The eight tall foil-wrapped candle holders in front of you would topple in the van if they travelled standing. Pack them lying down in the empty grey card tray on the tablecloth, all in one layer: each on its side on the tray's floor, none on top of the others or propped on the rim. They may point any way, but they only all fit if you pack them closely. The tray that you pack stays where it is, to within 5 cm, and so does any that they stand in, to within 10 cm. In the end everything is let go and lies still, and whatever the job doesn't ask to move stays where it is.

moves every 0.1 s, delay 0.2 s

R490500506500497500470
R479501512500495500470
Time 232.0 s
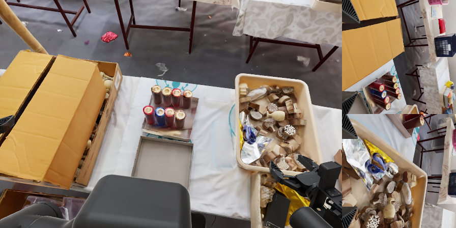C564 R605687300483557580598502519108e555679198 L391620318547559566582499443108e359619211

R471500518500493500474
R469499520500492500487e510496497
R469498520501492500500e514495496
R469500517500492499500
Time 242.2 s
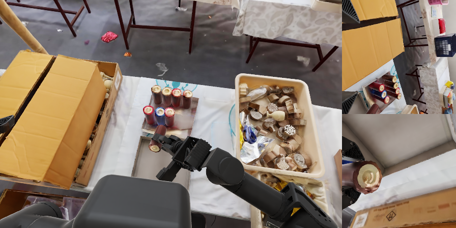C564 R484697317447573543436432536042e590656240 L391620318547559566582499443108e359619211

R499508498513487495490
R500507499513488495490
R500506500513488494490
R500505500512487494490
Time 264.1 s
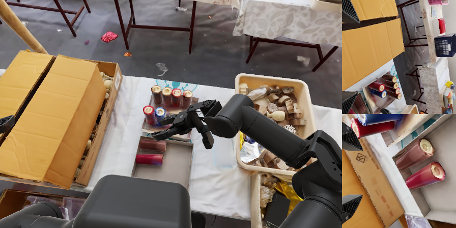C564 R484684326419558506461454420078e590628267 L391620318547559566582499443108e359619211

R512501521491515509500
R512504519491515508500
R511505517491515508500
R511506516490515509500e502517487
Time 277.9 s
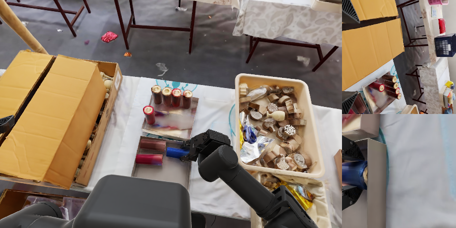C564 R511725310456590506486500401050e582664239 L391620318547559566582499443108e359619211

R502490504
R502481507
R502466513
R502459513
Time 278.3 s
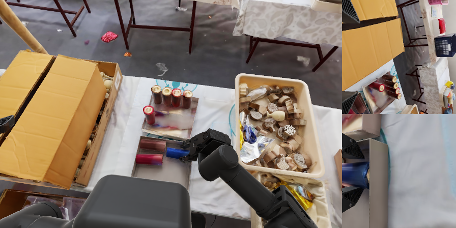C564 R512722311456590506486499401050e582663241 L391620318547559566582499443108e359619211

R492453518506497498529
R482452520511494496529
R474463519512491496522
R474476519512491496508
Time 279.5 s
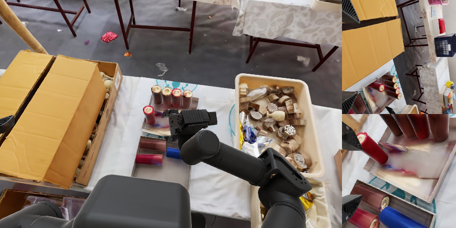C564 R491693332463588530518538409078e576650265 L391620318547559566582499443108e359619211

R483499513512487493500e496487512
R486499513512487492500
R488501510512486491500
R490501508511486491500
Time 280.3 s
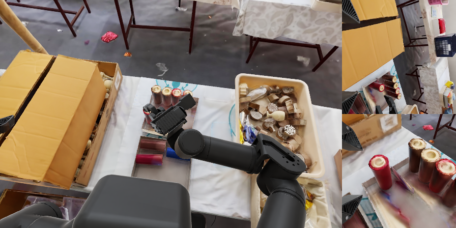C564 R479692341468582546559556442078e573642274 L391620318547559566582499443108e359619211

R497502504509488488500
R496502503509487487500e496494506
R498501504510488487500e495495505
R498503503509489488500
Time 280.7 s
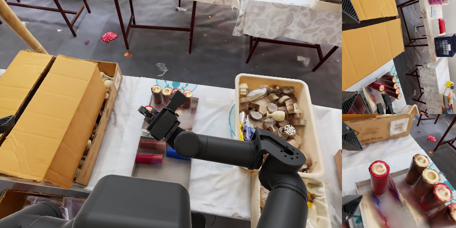C564 R478693343472580553578551463078e572638277 L391620318547559566582499443108e359619211

R499503502509490486500
R499502503510490486500
R498502502510490486500
R500503502510492485500
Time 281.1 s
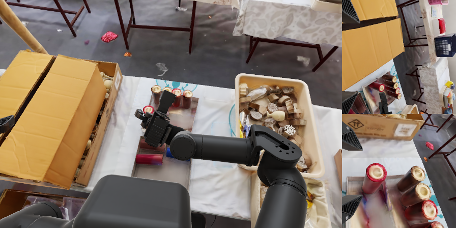C564 R476693344478577560590539483078e570635280 L391620318547559566582499443108e359619211

R498503502510492485500
R498503501509491485500
R500503502508490485500
R500503502508490484500
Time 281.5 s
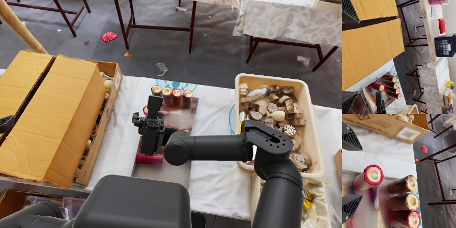C564 R476694345486571569598520499078e566631283 L391620318547559566582499443108e359619211

R501503502506492487500
R500503501504493490500e495497503
R502501502502497494500e498501500
hold
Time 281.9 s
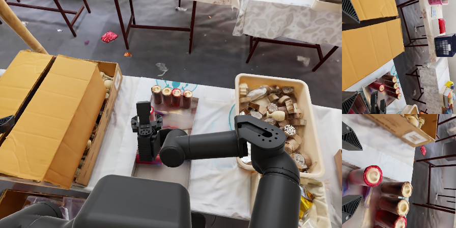C564 R476695345489567574599501513078e563628285 L391620318547559566582499443108e359619211

hold
hold
hold
R500508506
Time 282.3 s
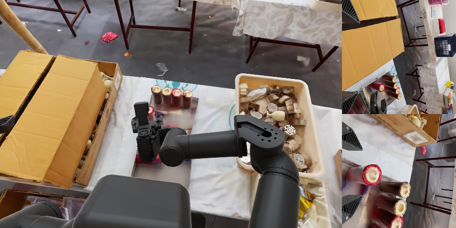C564 R476695345490567574599500513078e562629285 L391620318547559566582499443108e359619211

R499516511
R499526515
R498531516
R500521509e495516496
R500519509e496518494
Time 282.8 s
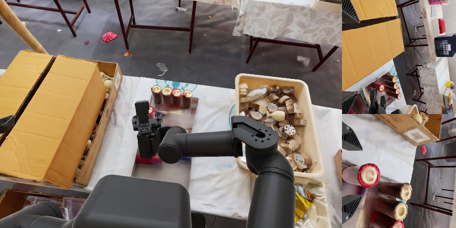C564 R475704352490567574599500513078e559632285 L391620318547559566582499443108e359619211

R498524514
R499523512
R499518508
R500511505500499500460
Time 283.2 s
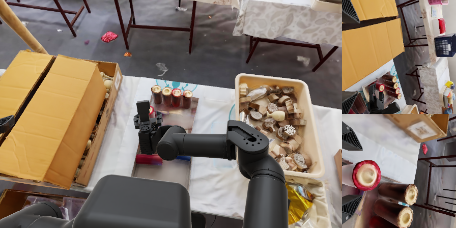C564 R474712356490567574599500513078e556638284 L391620318547559566582499443108e359619211

R500506502500500500460e500510495
R500503501500500500460e501510495
R501503499499501500475
R503498500500500500484
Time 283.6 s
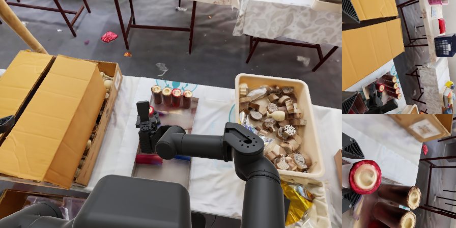C564 R474715357490567574599500514044e555640283 L391620318547559566582499443108e359619211

R504495499500500500484
R505489499500500500484
R505484501
R503471498e513495498
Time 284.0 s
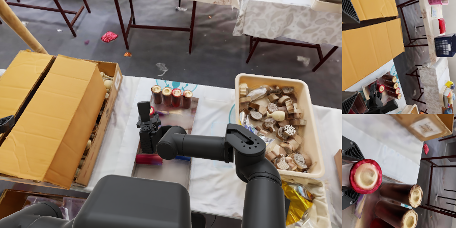C564 R475713357490567573599500514044e557640282 L391620318547559566582499443108e359619211

R502460494500501501490e515494498
R498472496
R499489500
R501498500
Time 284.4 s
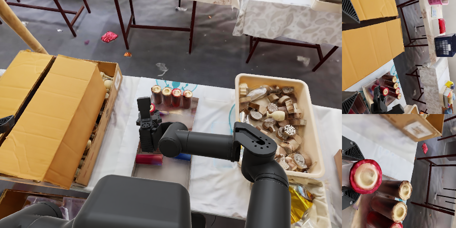C564 R476702355490567573599501513044e561638282 L391620318547559566582499443108e359619211

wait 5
R500482485498501505490
R500465469495503509490
R499470465494504511490
R499483466494503511490
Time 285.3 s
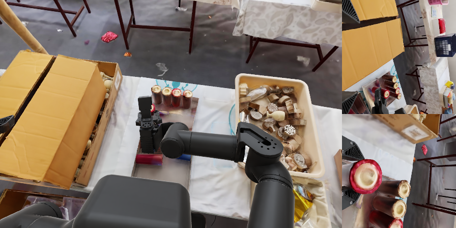C564 R477695348488570571599507510044e564638281 L391620318547559566582499443108e359619211

R500492463493503510490
R500496477496502506490
R499500477495502506490e507512490
R500502469492504508490
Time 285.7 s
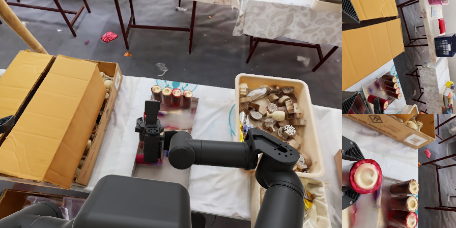C564 R476690336481573566598520505044e571640276 L391620318547559566582499443108e359619211

R499503462491504510490
R499505462491504510490
R500508462489505509490
R499507469490504507490
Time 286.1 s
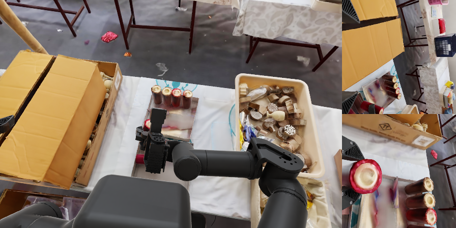C564 R477690323476577559595532496044e575645271 L391620318547559566582499443108e359619211

R499508470489505508490
R500510466487506510490
R500508476491504506490
R499508479491505506490e504503494
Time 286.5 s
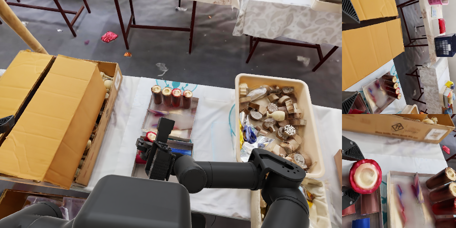C564 R477693310471583548589542483044e577649266 L391620318547559566582499443108e359619211

R499510475488508508490e504505491
R500512472486509508490
R499513474485510509490
R499511479486511509490
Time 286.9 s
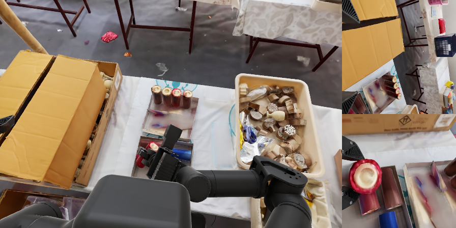C564 R477697301467586538582546466044e579653261 L391620318547559566582499443108e359619211

R499510482487511508490
R498508485487512508490e501505493
R498508488487512508490e501504494
R499507491488512508490
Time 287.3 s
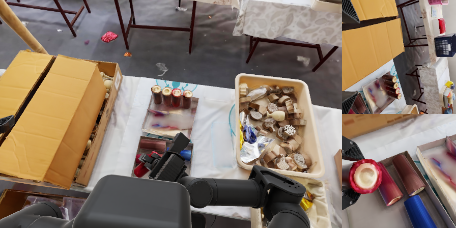C564 R477701294461588526568547443044e579658255 L391620318547559566582499443108e359619211

R500506492488513508490
R499505493488513508490
R498504494489513508490
R499504495489514508490e499507489
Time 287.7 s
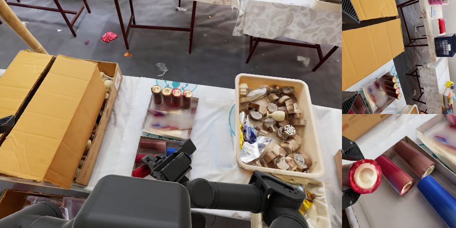C564 R477703290456588518551541425044e579661251 L391620318547559566582499443108e359619211

R498504494489514509490e499507488
R499503497490514509490
R499503496490514509490
R499503496490514509490
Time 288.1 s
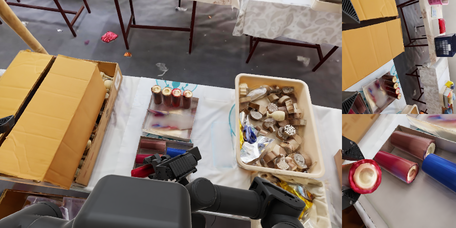C564 R477705289449585514530533410044e579664245 L391620318547559566582499443108e359619211

R499503496490514510490
R498503497490514510490
R498504497489513509490
R498504497487512508490
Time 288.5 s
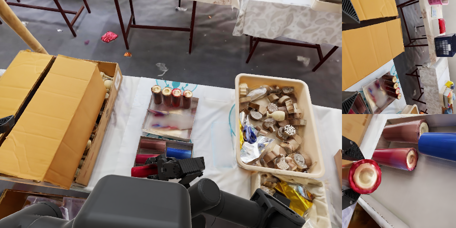C564 R477706288441579514507522403044e577669236 L391620318547559566582499443108e359619211

R500504499486513507490
R499504500489510506490
R498504498491507505490
R499504498494504502490
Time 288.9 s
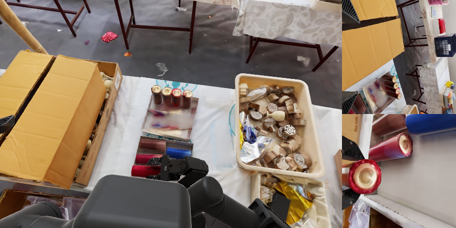C564 R476707288435575511489505401044e573673230 L391620318547559566582499443108e359619211

R499502499
Re496503496
Re496503496
R498501499
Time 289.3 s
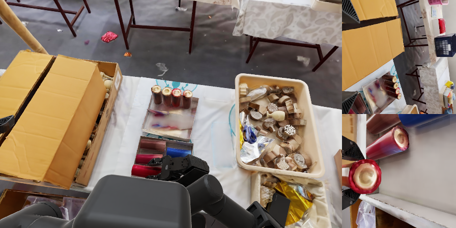C564 R477707288434575509486500401044e570675228 L391620318547559566582499443108e359619211

hold
hold
hold
hold
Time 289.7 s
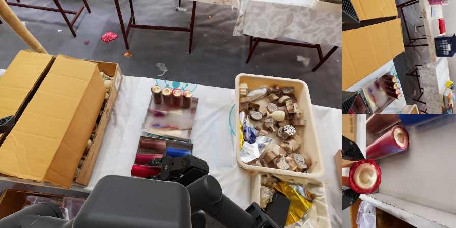C564 R476708287434574509486499401044e570675227 L391620318547559566582499443108e359619211

hold
hold
hold
R500506498
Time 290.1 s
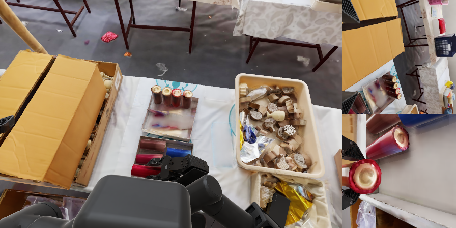C564 R476708287434574509486499401044e570676227 L391620318547559566582499443108e359619211

R500512497
R502522497
R502528499
R501530499
R500528499
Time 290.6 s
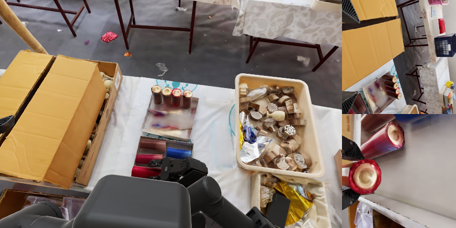C564 R476715287433574509486500401044e569676223 L391620318547559566582499443108e359619211

R498522499
R496516499
R496509499e492504495
R497506498e493503495
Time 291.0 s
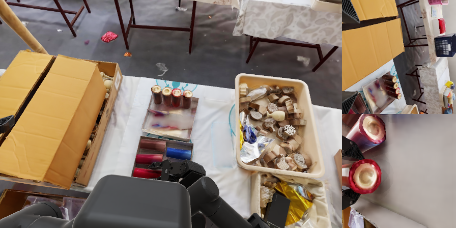C564 R475724287434574510486500401044e568677220 L391620318547559566582499443108e359619211

R498503499500500500514
R500502500500500500507
R496500501500500500505
R494500501
